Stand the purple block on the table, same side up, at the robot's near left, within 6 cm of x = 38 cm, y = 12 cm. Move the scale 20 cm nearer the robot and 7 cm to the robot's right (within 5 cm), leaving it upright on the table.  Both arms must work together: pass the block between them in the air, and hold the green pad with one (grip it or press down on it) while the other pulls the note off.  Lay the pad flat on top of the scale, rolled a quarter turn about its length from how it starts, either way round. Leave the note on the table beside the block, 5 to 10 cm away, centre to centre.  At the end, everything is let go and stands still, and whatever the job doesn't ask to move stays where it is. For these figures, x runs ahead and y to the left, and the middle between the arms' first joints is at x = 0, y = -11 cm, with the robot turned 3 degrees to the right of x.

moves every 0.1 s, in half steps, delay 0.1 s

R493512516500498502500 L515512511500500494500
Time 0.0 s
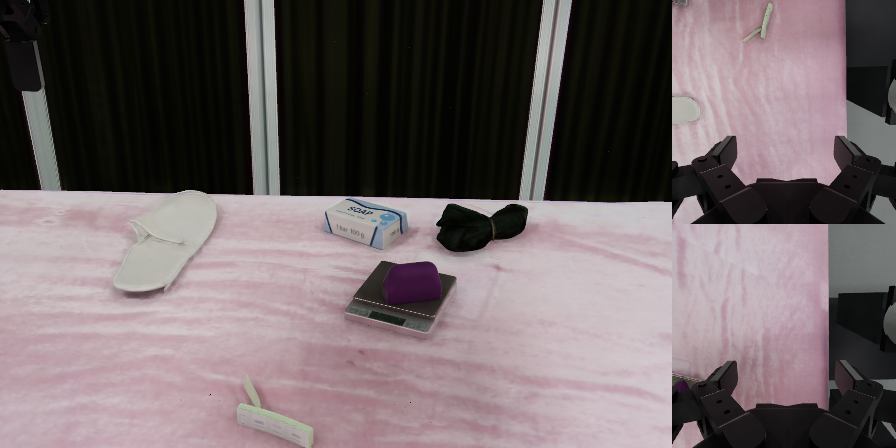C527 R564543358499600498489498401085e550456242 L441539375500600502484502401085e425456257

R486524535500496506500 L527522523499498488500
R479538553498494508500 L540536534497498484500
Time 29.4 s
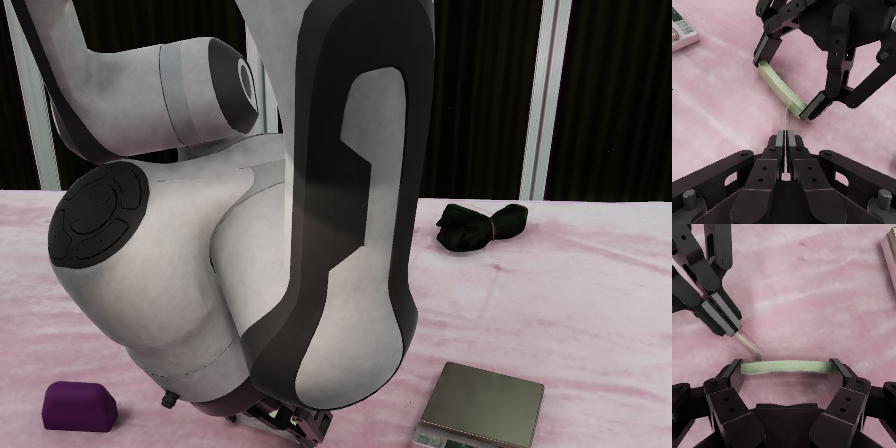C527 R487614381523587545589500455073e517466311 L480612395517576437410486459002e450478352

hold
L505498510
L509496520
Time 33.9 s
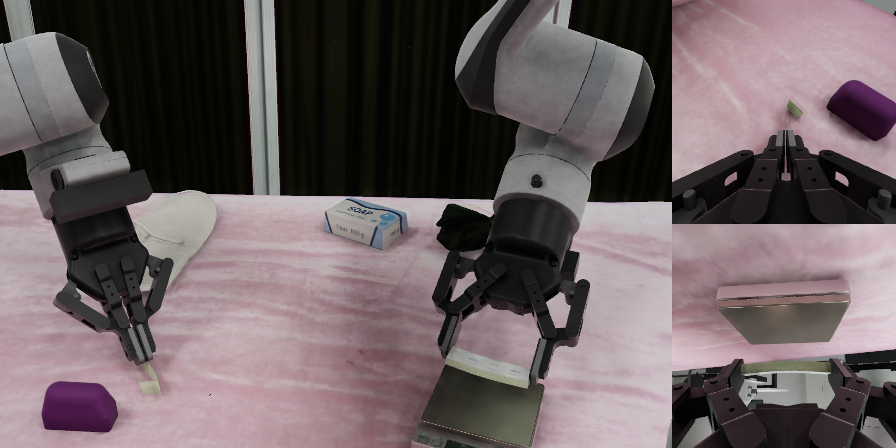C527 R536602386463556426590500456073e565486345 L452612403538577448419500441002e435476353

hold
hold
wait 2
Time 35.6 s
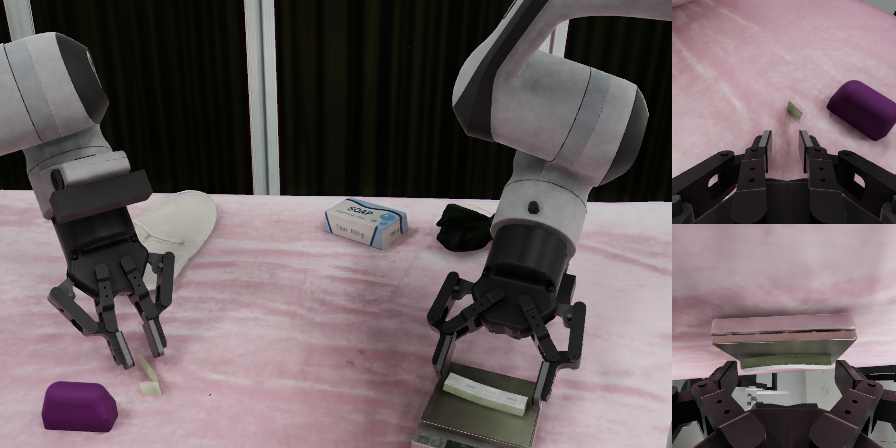C527 R536609385463556426589500455085e565490347 L452612403538577448419500441025e435476353

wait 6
R500484504 L492488508
R502468508 L487474519
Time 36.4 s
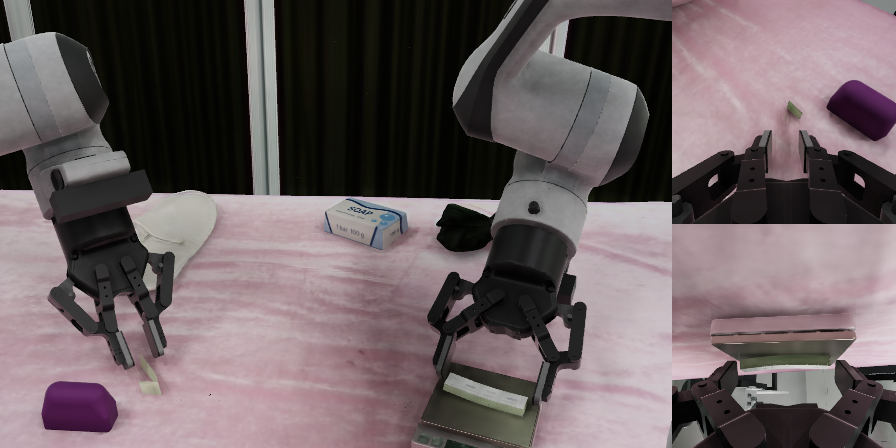C527 R536609385463556426589500455085e565490347 L452612403538577449419500441025e435476353

R505450510 L479460525
R505444510 L479454527
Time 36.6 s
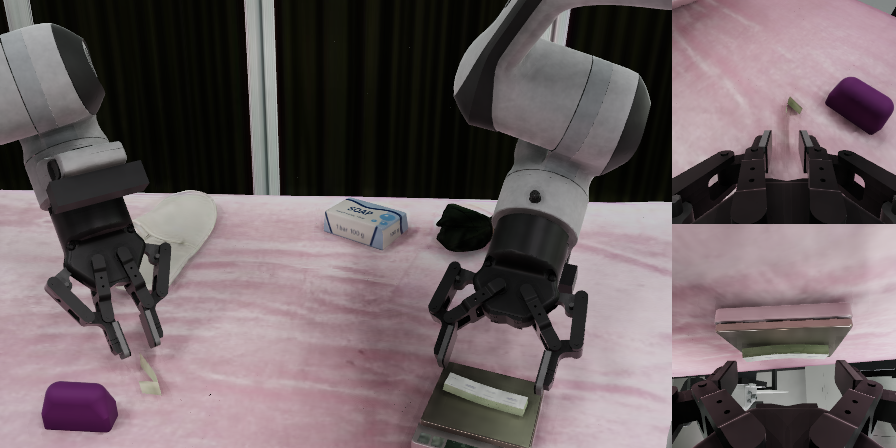C527 R537605386463556426590500455085e565489346 L450609406538577449419500441025e434476353

R505446510 L479454525498502500540
R503448510 L479454527498502500540
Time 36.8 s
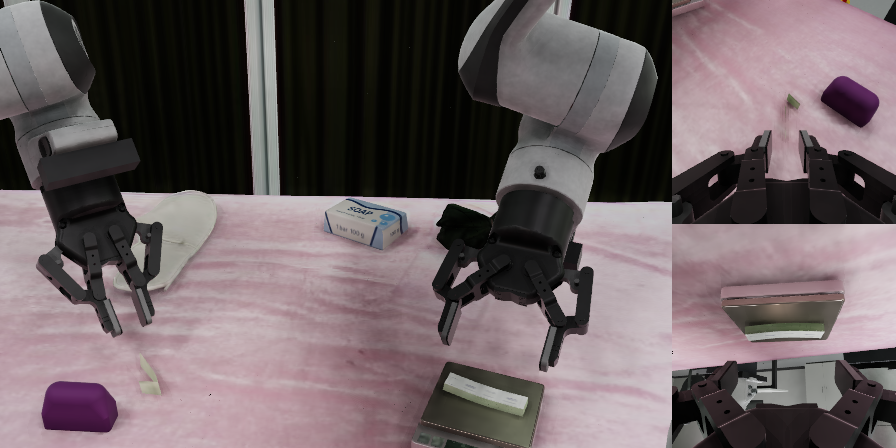C527 R537598388463556426590500455085e565486344 L447603409538577448419500441029e433475352

R502454508 L481460523498500500540
R502458508 L483464519500500500540
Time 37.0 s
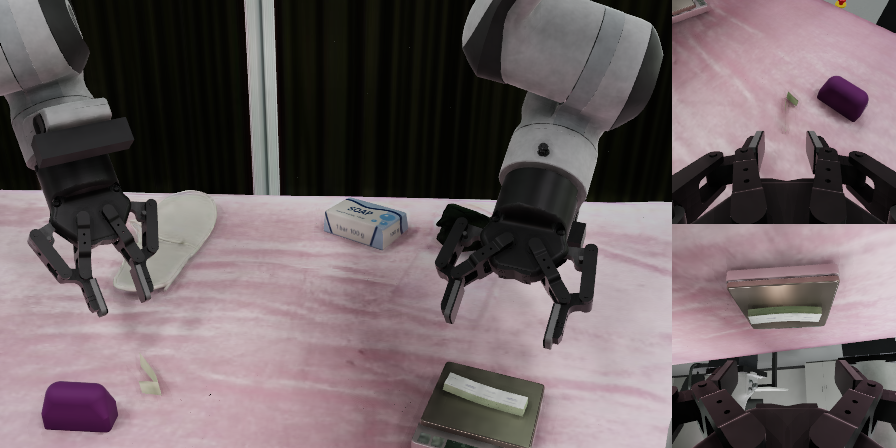C527 R538593389463556426590500455085e565484343 L445599412538577448419500441047e432475352

R500478504 L492482508500500500538
R500494502 L498492502500500500529
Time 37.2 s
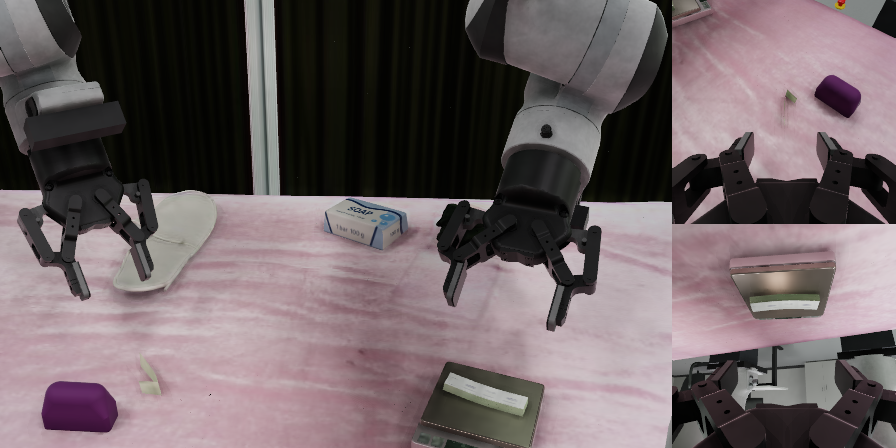C527 R538590389463556426590500455085e565483342 L444597413538577448419500441060e432475352

R498504498 L502500496498500500520
L502500496500500498511
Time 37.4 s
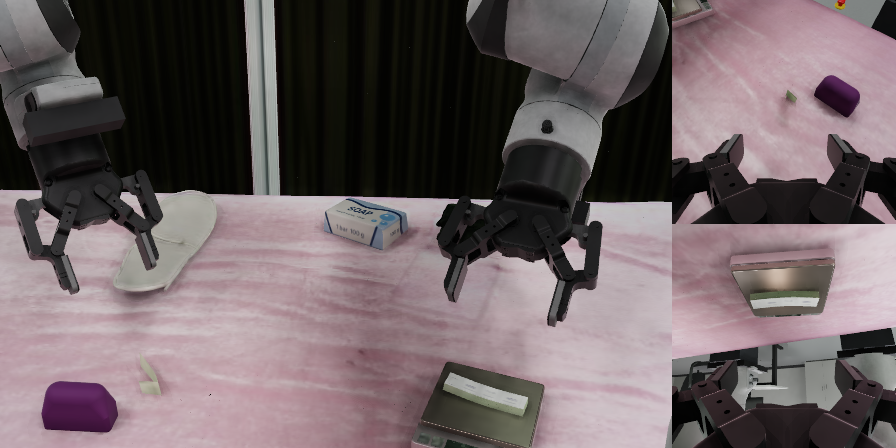C527 R538590389463556426590500455085e565483342 L444597414538577448419500441078e431474352

hold
hold
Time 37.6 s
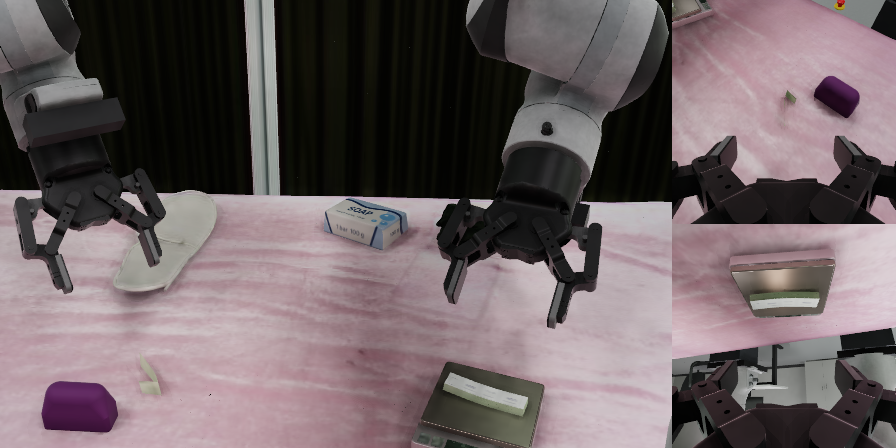C527 R538590389463556426589500455085e565483342 L444597413538577448419500441085e431475352

hold
hold
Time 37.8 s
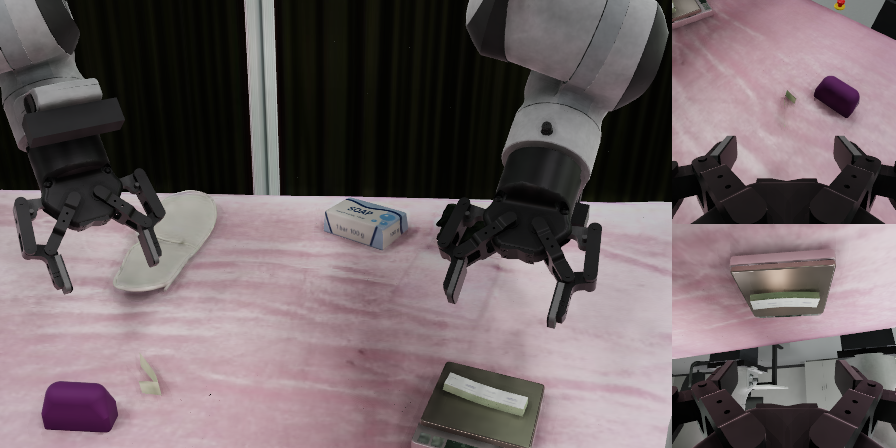C527 R538590389463556426589500455085e565483342 L444597413538577448419500441085e431474352

hold
hold
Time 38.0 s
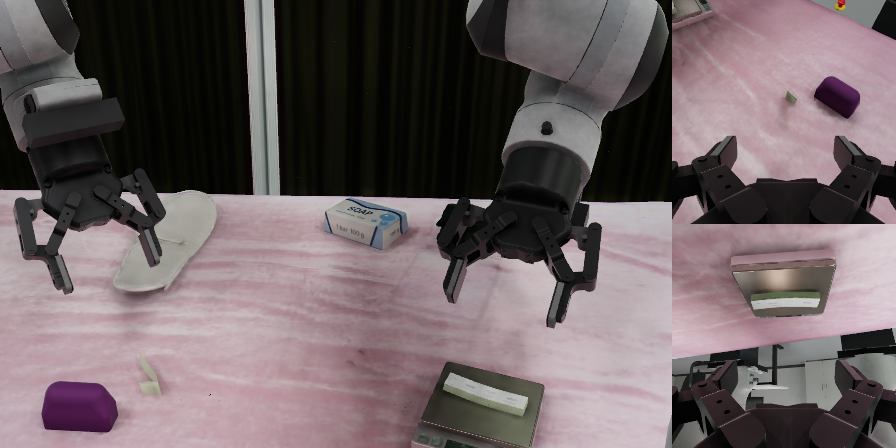C527 R538590389463556426589500455085e565483342 L444597413538577448419500441085e431474352

hold
hold
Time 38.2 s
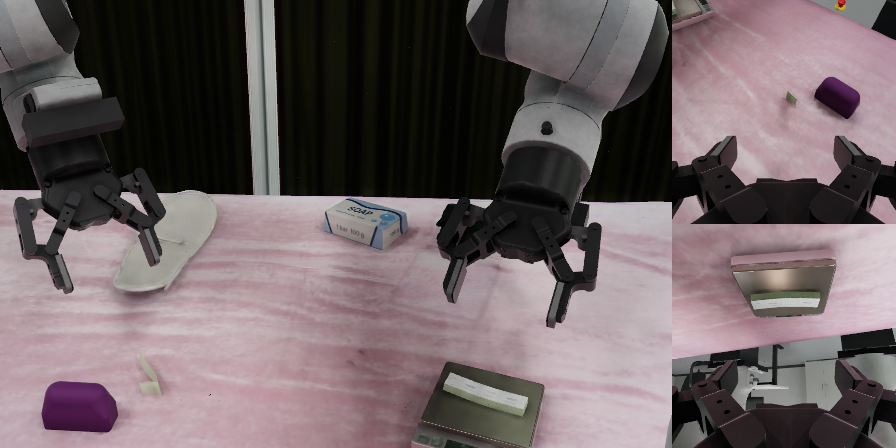C527 R538590389463556426589500455085e565483342 L444597413538577448419500441085e431474352

hold
hold
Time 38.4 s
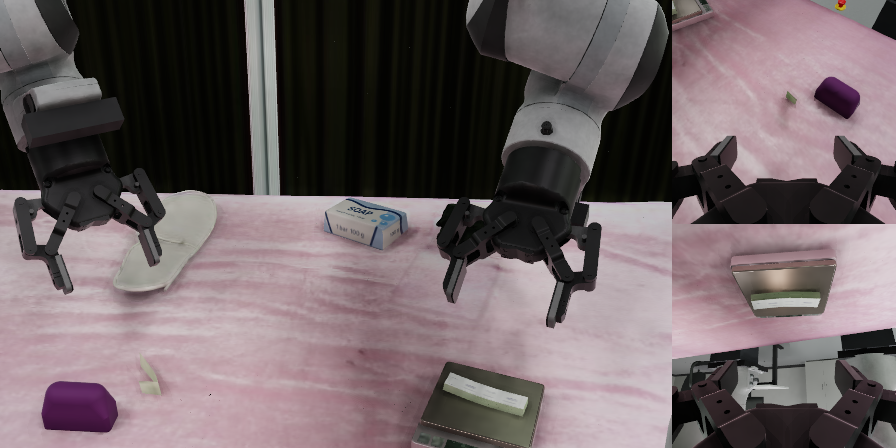C527 R538590389463556426589500455085e565483342 L444597413538577448419500441085e431474352

hold
hold
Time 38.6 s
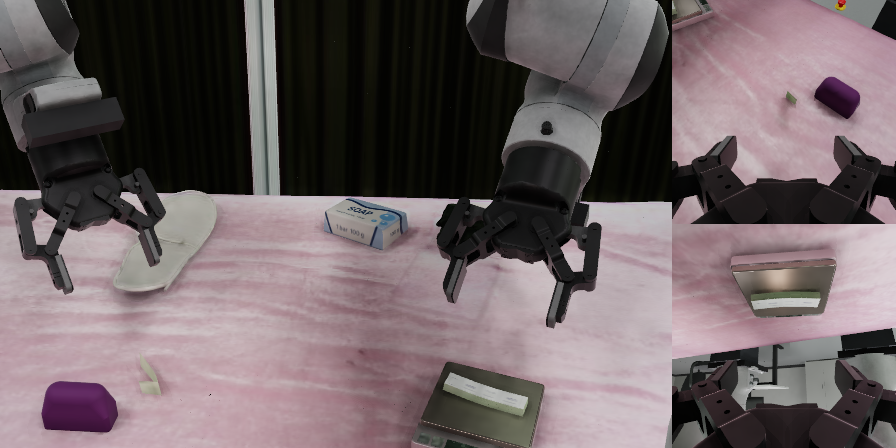C527 R538590389463556426589500455085e565483342 L444597413538577448419500441085e431474352

hold
hold
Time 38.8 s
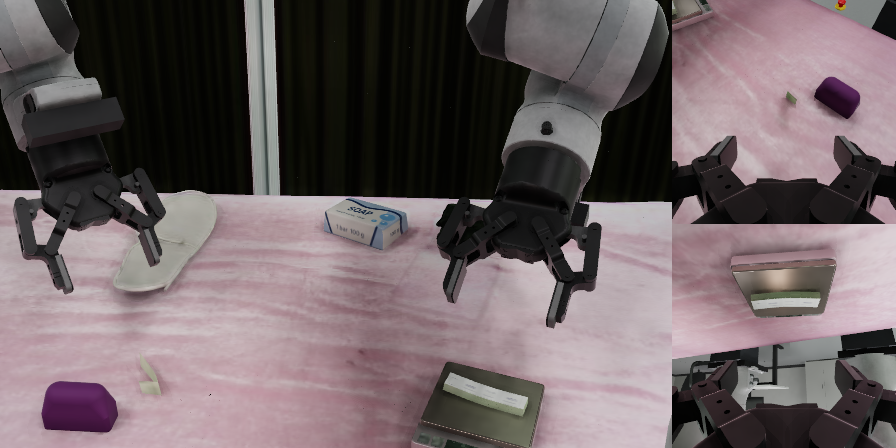C527 R538590389463556426589500455085e565483342 L444597413538577448419500441085e431474352

hold
hold
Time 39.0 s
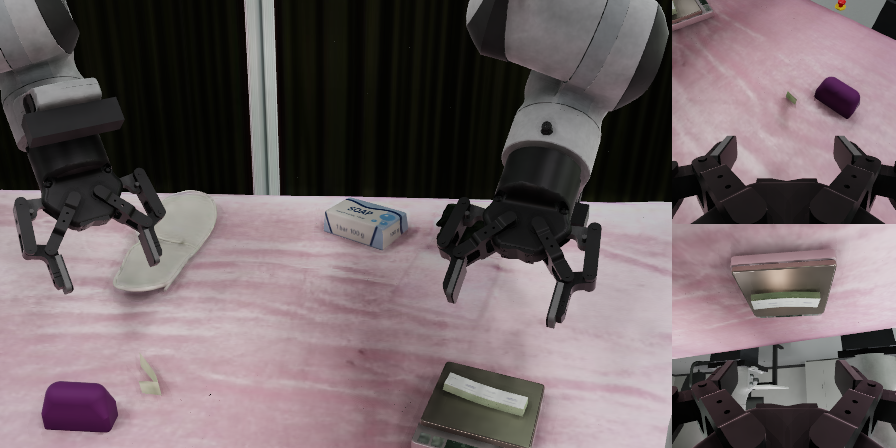C527 R538590389463556426589500455085e565483342 L444597413538577448419500441085e431474352

hold
hold
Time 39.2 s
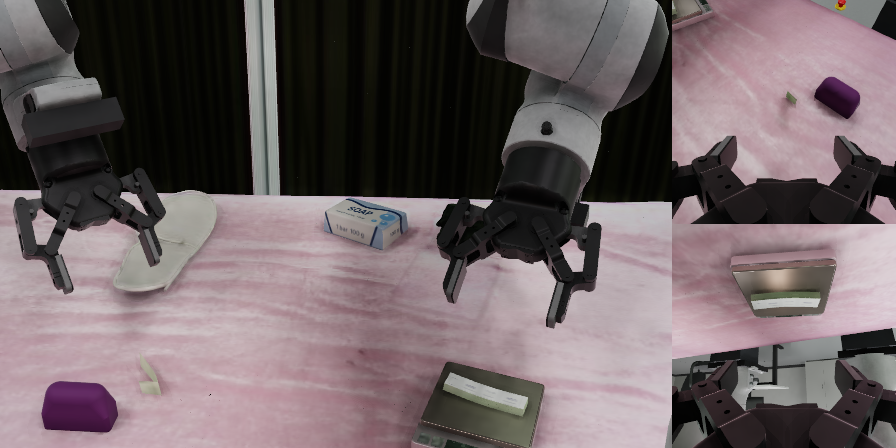C527 R538590389463556426589500455085e565483342 L444597413538577448419500441085e431474352

done
